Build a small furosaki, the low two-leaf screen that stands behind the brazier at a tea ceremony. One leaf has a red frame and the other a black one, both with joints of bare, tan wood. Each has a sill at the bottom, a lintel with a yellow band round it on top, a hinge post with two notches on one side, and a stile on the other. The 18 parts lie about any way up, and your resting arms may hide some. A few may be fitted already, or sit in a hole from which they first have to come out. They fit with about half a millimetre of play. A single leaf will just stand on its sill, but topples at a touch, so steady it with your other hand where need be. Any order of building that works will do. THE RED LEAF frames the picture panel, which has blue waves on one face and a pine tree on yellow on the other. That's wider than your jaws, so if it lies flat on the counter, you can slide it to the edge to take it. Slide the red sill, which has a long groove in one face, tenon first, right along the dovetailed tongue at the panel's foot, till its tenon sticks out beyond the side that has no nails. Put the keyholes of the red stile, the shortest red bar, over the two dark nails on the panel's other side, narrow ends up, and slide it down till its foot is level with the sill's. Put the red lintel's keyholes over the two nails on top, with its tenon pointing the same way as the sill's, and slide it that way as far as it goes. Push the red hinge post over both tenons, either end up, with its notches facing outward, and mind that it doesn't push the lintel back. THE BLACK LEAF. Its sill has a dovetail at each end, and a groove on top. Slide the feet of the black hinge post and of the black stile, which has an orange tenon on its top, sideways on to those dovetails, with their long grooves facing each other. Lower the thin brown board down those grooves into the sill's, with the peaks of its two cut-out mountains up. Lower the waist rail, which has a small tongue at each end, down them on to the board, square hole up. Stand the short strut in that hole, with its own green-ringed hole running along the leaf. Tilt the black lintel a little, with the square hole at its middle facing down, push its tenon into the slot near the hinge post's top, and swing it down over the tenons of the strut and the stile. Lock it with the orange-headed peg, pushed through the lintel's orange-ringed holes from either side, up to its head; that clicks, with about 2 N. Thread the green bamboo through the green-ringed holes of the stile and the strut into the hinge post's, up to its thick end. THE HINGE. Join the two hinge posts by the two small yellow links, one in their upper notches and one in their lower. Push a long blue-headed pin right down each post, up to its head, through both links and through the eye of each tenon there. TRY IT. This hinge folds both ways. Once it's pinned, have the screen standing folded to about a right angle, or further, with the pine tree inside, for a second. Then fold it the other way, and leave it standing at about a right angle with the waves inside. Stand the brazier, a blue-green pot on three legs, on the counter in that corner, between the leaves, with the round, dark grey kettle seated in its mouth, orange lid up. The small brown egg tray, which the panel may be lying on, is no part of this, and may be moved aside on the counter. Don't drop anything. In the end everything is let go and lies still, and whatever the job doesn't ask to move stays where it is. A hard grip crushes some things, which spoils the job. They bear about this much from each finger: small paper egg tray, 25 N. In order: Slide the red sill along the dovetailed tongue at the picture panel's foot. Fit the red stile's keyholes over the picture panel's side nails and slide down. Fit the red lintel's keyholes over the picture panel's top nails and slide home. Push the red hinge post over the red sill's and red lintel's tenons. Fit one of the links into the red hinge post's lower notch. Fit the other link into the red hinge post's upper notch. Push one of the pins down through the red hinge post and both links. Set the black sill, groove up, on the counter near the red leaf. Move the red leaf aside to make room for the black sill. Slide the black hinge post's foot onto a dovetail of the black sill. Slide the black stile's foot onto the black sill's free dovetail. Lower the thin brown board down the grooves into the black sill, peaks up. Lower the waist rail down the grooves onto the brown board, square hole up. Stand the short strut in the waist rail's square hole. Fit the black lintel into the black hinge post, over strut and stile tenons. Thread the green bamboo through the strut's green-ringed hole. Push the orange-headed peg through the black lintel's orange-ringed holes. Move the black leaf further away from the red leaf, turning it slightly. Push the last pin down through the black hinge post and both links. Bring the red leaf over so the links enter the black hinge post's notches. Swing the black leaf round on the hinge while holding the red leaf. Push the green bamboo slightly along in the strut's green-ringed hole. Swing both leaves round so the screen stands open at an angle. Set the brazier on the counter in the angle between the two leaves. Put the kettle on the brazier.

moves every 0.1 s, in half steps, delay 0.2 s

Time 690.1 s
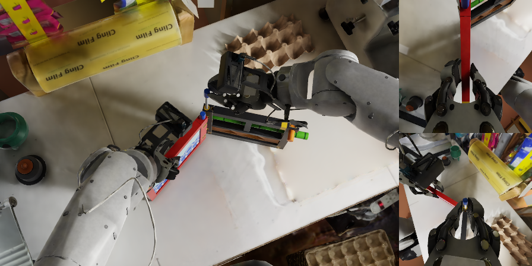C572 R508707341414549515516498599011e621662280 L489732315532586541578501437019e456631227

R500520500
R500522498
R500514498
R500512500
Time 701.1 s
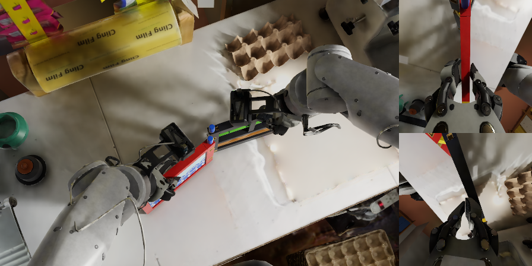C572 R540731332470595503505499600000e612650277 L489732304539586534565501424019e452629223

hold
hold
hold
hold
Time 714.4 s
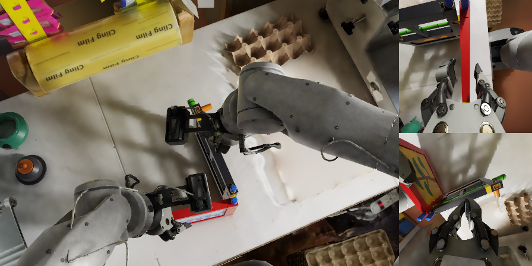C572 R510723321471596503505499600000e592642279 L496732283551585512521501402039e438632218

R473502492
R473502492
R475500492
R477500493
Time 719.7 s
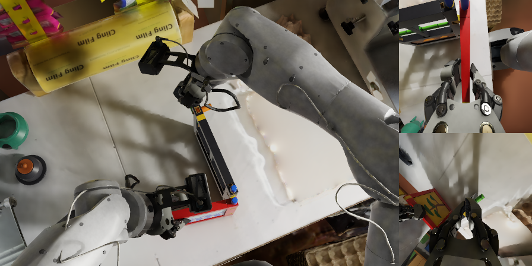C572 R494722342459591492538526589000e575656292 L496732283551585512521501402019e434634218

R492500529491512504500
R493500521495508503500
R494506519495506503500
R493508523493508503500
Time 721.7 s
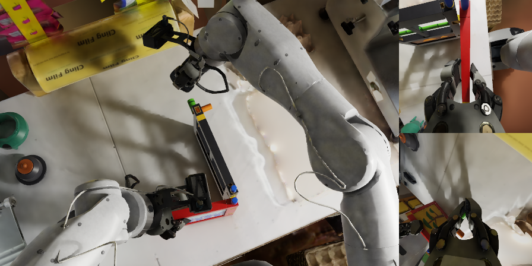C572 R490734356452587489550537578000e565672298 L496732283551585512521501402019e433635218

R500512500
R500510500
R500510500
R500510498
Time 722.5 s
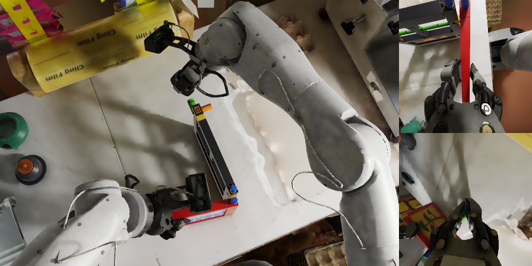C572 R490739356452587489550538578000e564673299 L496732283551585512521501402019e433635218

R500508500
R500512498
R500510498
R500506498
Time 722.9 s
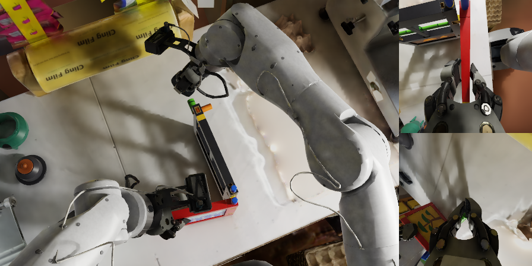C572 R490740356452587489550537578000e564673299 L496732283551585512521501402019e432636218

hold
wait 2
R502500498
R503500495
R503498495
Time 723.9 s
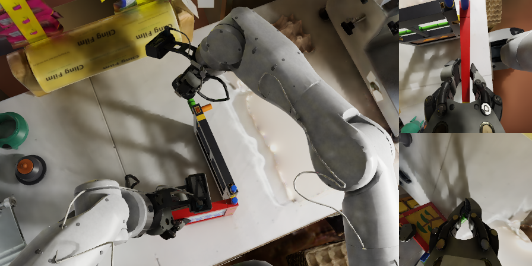C572 R491741354452587489550538578000e566672299 L496732283551585512521501402019e432636218

R503496495
R503496497
hold
hold
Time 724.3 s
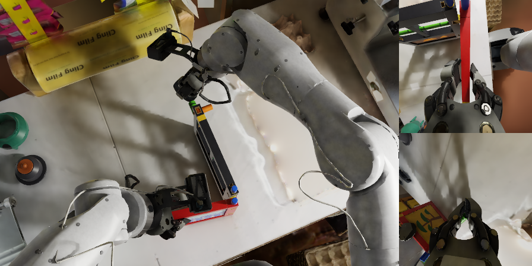C572 R492741353452587489550537578000e568670298 L496732283551585512521501402019e432636218

hold
hold
R496492509
R492486519
R487488520
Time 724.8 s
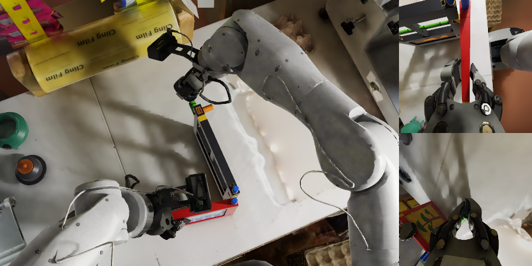C572 R492741353452587489550537578000e567670298 L496732283551585512521501402019e432636218

R490484508 L500500500500500500522
R494476501 L500500500500500500522
R496468499 L500500500500500500516
R496466501
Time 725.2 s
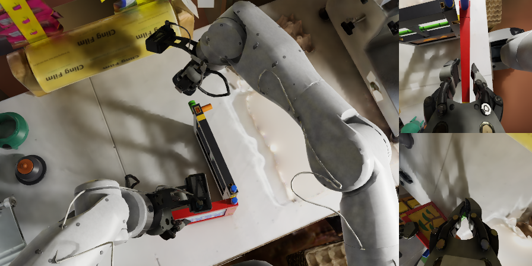C572 R491738356453587489550537578000e564673298 L496732283551585512521501402030e432636218

R496466501
R497468497
R500468492
R501468488
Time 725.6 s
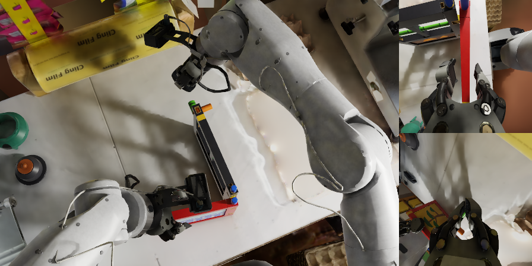C572 R491732356452587489550537578000e564671298 L496732283551585512521501402039e432636218

R502468490
R502468490
R502470490502498500500
R501478494
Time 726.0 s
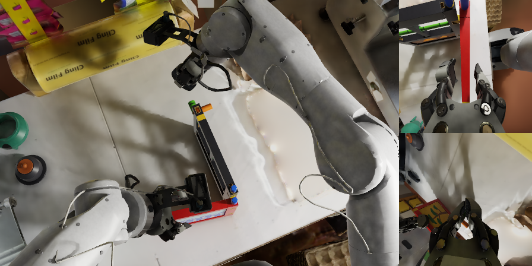C572 R492726354452587489550537578000e566667297 L496732283551585512521501402039e432636218

R501488486504494499500
R503496476507492497500
R504494470507490495500
R506494471507488495500
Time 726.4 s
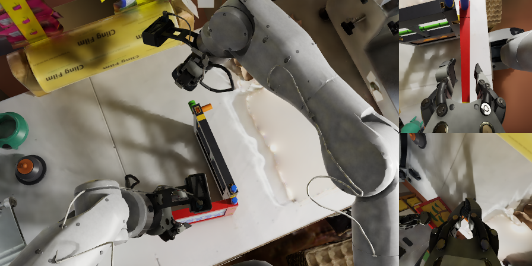C572 R492723351453588490548535580000e568663295 L496732283551585512521501402039e432636218

R502494480506492499500
R504496480504492499500
R506498475507490495500
R504498472509488496500e506468481
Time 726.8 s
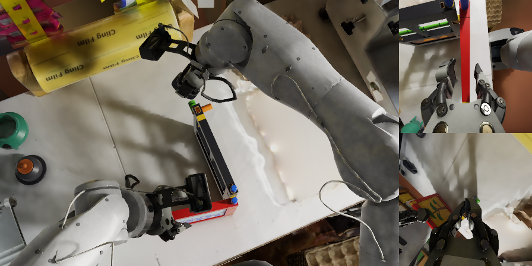C572 R493722346456589491543530585000e571657293 L496732283551585512521501402039e432636218

R504498470509488496500
R504498480507492497500 Le492506500
R503498478505492497500 Le490506500
R504500474507490497500
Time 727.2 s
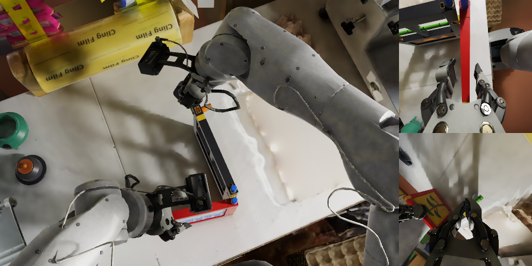C572 R494722341459591492537524589000e573652290 L496732283551585512521501402039e431636218

R504498470509488498500
R504498470507488495500
R502498480505492497500
R502498480507492497500
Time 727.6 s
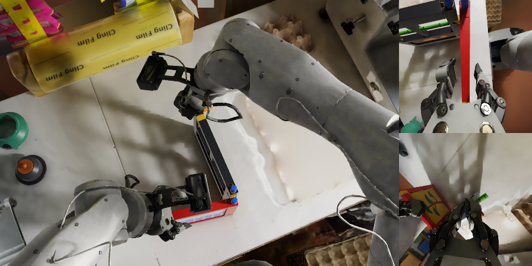C572 R495723336462592494531519593000e575649287 L496732283551585512521501402039e431636218

R504498474509488498500
R504498470509488498500
R504498470507488495500
R502498480505492497500
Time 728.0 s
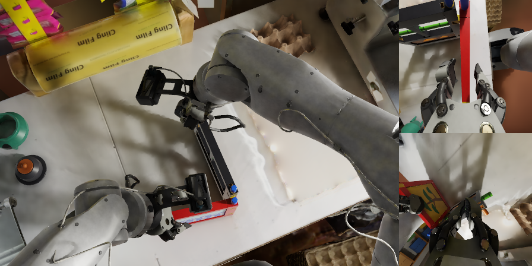C572 R495723331464593496525513596000e576645285 L496732283551585512521501402039e430636218

R500498480507492497500
R502498474507490497500
R503498470507488495500
R500498471509488498500
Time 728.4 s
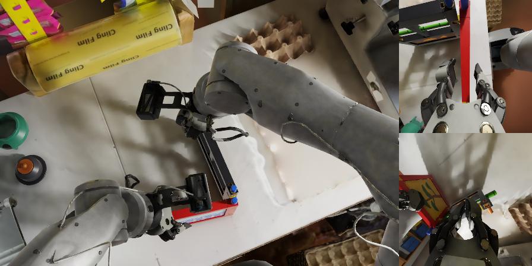C572 R497723326467594498519509598000e577643282 L496732283551585512521501402039e430636218

R499496475506490499500
R500500480505492497500
R500504484505492497500
R498506481504492499500
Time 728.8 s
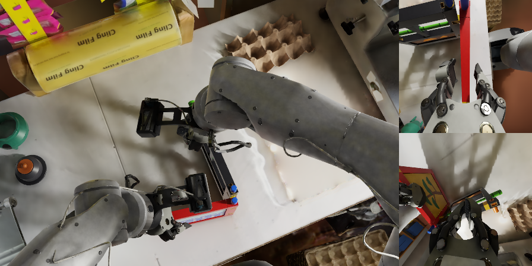C572 R497723321470595500512504599000e578640279 L496732283551585512521501402039e430636218

R500506482504494499500
R500504484504494499500
R499504485504494499500
R498502489
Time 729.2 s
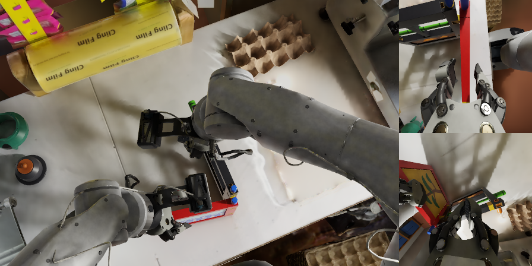C572 R498724318471596502508501600000e579639278 L496732283551585512521501402039e430636218

R497504495
R496506499
R498510500
R498512498 Le492506500
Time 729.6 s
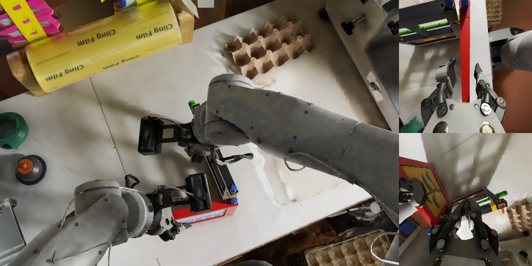C572 R498725317471596503506499600000e579638277 L496732283551585512521501402039e430637218

R498512498 Le492508500
R500512500
R500512500
R500512500
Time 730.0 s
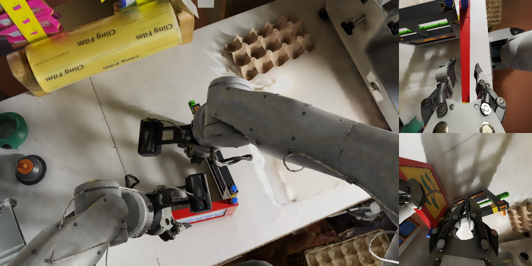C572 R498727317471596503505499600000e579638277 L496732283551585512521501402039e429637219

R498510500
R500510500
R500512500
R500512500
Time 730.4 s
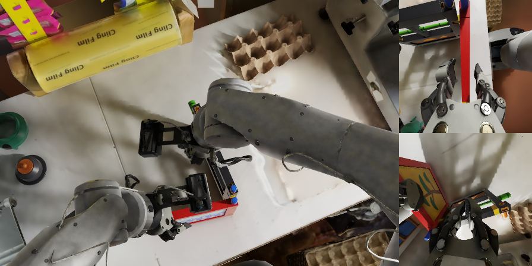C572 R498729317471596503505499600000e578639278 L496732283551585512521501402039e429637219

R498508498
R498504500
hold
hold
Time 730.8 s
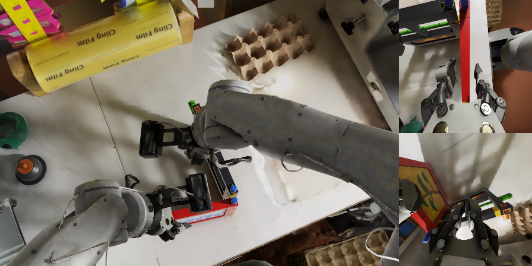C572 R498730317471596503505499600000e578639278 L496732283551585512521501402039e429637219

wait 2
L500500500500500500468
L500500500500500500468
L500500500500500500480
L500500500500500500489
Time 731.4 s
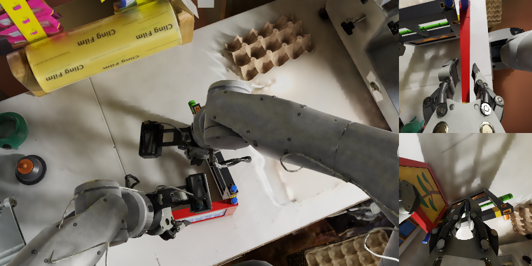C572 R498730317471596503505499600000e578639279 L496732283551585512521501402023e429637219

L500500500500500500489
L500500500500500500489
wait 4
R506502510 L500498502500498500490
R512504519 L497496503
R512502519 L497496503
R512500521 L492496507500496500490
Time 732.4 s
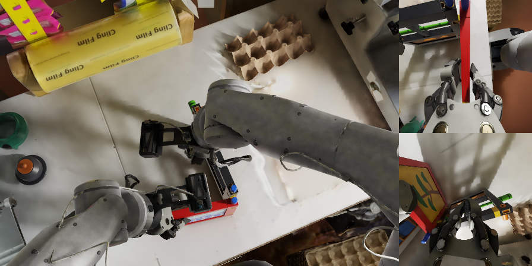C572 R498731318472596503505498600000e578640279 L496732283551585512522501402019e429637219

R511500525 L490496510500492500490
R514502530 L489496514502492500490
R511502523 L491496512502494500490
R513502523 L489498512500492500490
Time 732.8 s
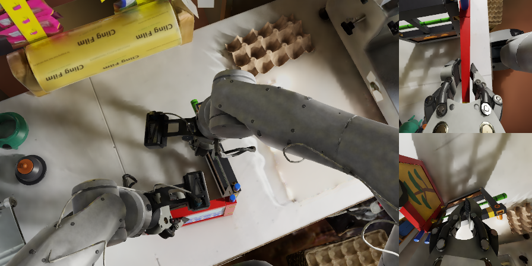C572 R500731322471596503505499600000e579641280 L495732284551585513524500403019e429637218

R515500526 L486498515500492502490
R518500529 L486498517502492502490
R517502526 L486498515502492500490
R514502521 L489498514502494500490
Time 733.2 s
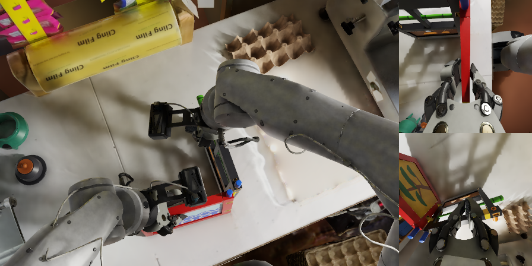C572 R502731327471596503505499600000e579642282 L494732286550585515528500404019e429637218

R514502519 L489498514502494500490
R515502518 L489498514502492500490
R515502518 L489498514502492500490
R515502516 L489498512502494502490
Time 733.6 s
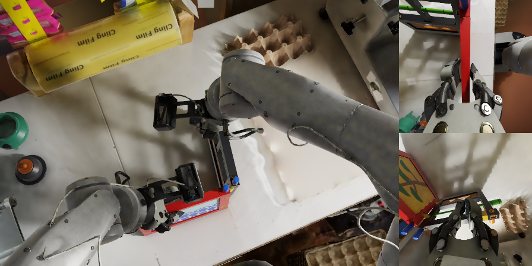C572 R504731331471596503505499600000e580644283 L492732287549585517531500405019e429637218

R513502515 L489498512
R513502513 L491498512502494500490
R512500511 L492498510
R510500508 L494498507
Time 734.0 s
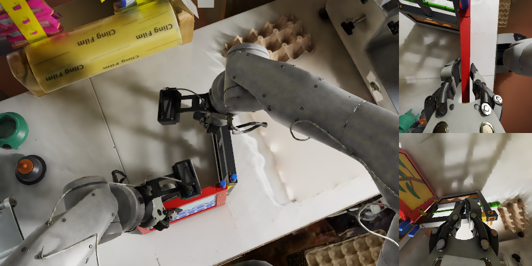C572 R506731333471596503505499600000e580644284 L491732288549586518534501406019e429637218

R508502508 L494498507500496500490
R510502508 L494496509
R510502508 L494496511
R510502510 L496498509502496500490
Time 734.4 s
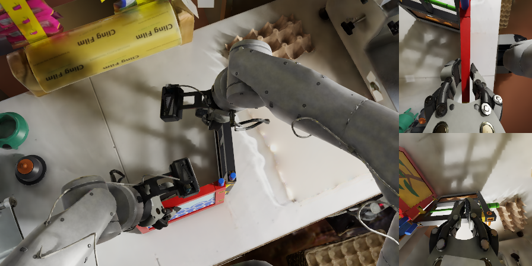C572 R507731335471596503505499600000e581645284 L490732289548585519536501407019e429637218

R510502510 L496498507
R510502508 L496498507500496500490
R510502508 L496498507
R510502508 L496496507500496500490
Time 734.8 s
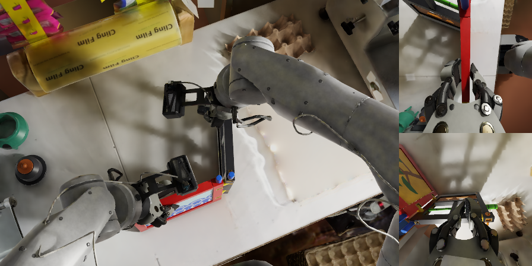C572 R508731337471596503505499600000e581646285 L489732290547586520538501407019e429637218

R510502508 L496498507
R510502508 L494498509502496500490
R512502509 L494498509
R509502506 L496498507
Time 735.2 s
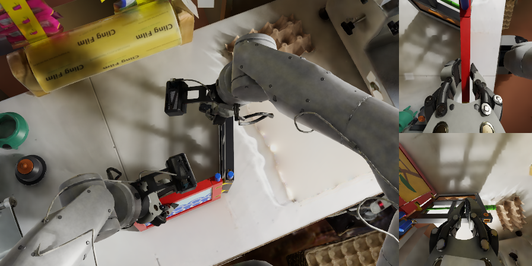C572 R509731338471596503505499600000e582646285 L489732291547586521539501408019e429637218

R507502504 L496498507
R506500501 L496498507
R504500501 L497496505
R504502501 L497496503
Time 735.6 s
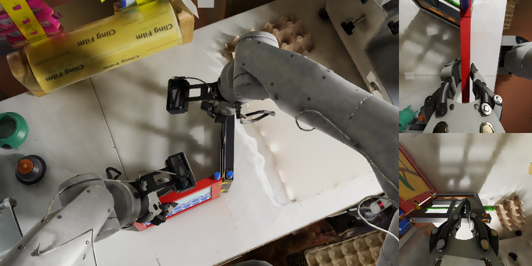C572 R510731339471596503505499600000e582646285 L488732292547586521540501408019e429637218

R504502501 L499498504
hold
hold
hold
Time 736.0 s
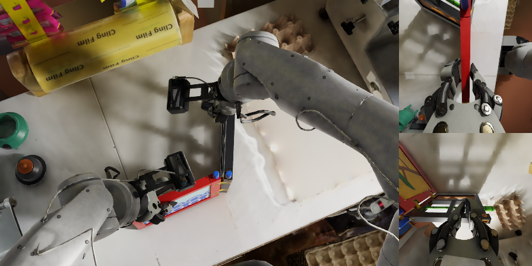C572 R510731339471596503505499600000e582646285 L488732292547586522540501408019e429637218

hold
hold
hold
hold
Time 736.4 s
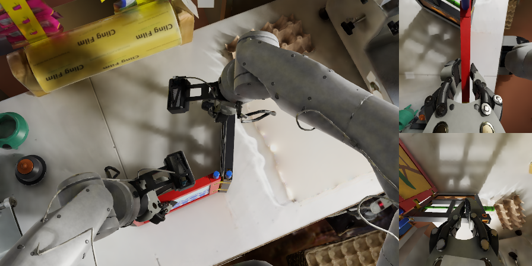C572 R510731339471596503505499600000e582646285 L488732292547586522540501408019e429637218

R508500508 L495500505500494500490
R517500518 L491500512500492500490
R522498523 L489500514500492500490
R513498515 L492500508500494500490
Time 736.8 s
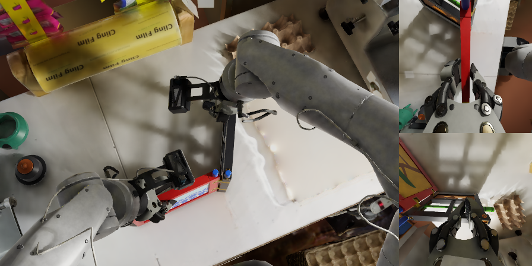C572 R512731340472596503505499600000e582647286 L488732293546586523543501409019e430637218

R513498513 L494500509498494500490
R515498514 L491500512498492500490
R519498516 L491502514500492500490
R512498511e517512508 L494502511500494500490
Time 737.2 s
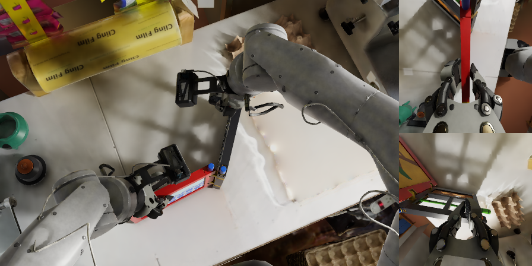C572 R515731343472596503505499600000e584648287 L486732295545586525547501412019e430637218

R512498509e519514508 L494502509500494500490
R508498508 L494502511500494500490
R510498508 L494502511500494500490
R511496506 L494502511500494500490
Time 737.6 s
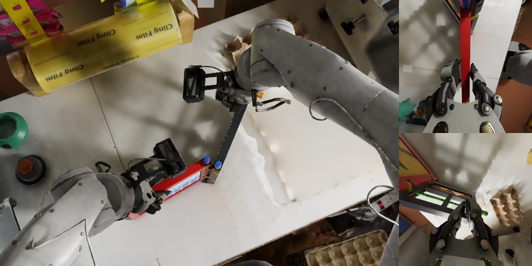C572 R519731345472596503505499600000e587650288 L484732298544586527551502414019e430637219

R509496506 L494502507
R509496504 L494502507498496500490
R507496504 L496502507498494500490
R508496502e518510504 L496502507500494500490
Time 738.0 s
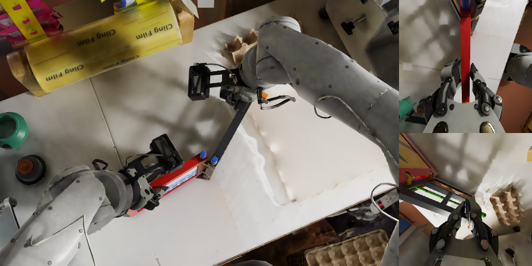C572 R521731346472596502505499600000e588650288 L483731300543586529554502416019e430637219

R508498502e520512504 L496502507
R504498501 L494502507500496500490
R506498501 L494502507498494500490
L497502503
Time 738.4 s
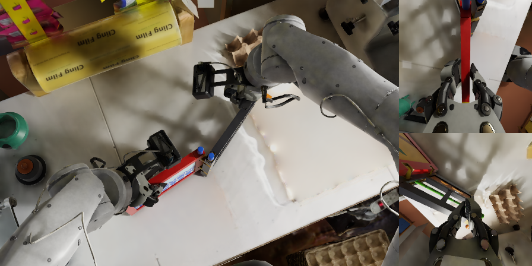C572 R523731347472596503506499600000e591651288 L482731301542586531557502418019e431637220

R502496498 L499502504
R502496498 L497504505500496500490
R504496499 L496504507
R506498499e518510502 L496502507500496500490
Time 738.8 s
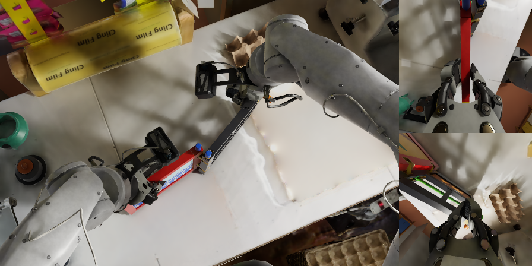C572 R524731347472596503506499600000e592652288 L481731303541586531559501419019e431637220

R506498499e520512502 L496502507500496498490
R503496497 L494502507500496500490
R501496496 L497502505
R500496500
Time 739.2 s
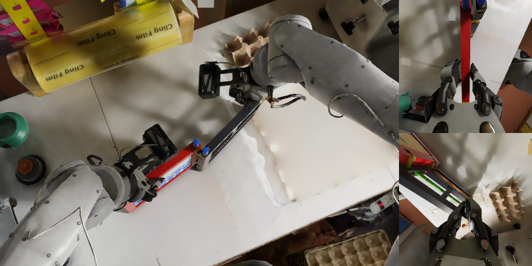C572 R526731347472596503506499600000e594653289 L481732304540586533561502421019e431637220

R498496502
R498496502
R496496499
R496496499
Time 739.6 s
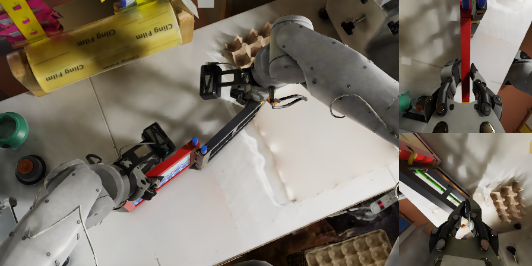C572 R526731347472596503506499600000e595653289 L480732305540586533562502422019e431637221

R498496500
R498496502
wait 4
R505500497 L495500511498494500490
R511500494 L489500520500488500490
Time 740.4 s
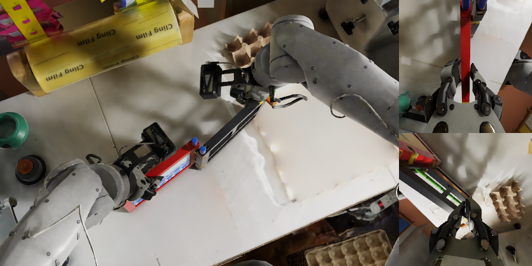C572 R526731347472596503506499600000e596653288 L480732305540586533562502422019e431637221

R511500494 L492500517502490500490
R509502496 L493500515500492500490
R508502493 L490500518500490500490
R508502493 L489500520500490500490
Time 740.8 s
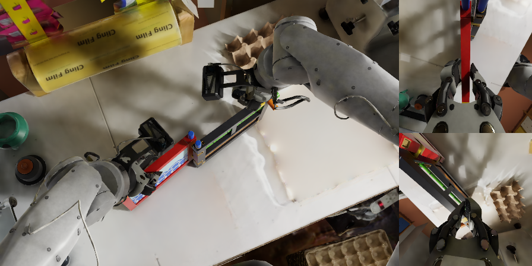C572 R527730346471596503505499600000e597653288 L479732307538586535567501426019e432638222

R506502493 L490500518500492500490
R504502493e514508501 L490500516500492500490
R504504493e514510501 L490500516500492500490
R502504490 L493500515500494500490
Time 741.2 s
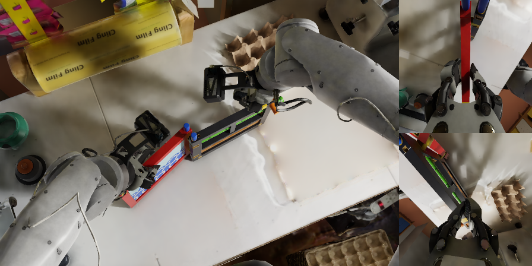C572 R528730345471596503505498600000e598653287 L478732311536586537571501430019e433638223

R502504490 L493500513502494500490
R500504490 L493500513502494500490
R500504492 L493500513500494500490
R499502494 L494500511
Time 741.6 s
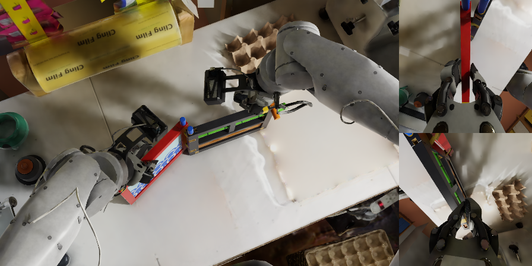C572 R528730343471596503505498600000e600654287 L477732313534586539574501433019e433639224

R499502494 L494500511500494500490
R500502492 L494500511502494500490
R498502491 L494500511502494500490
R495502493 L495498511
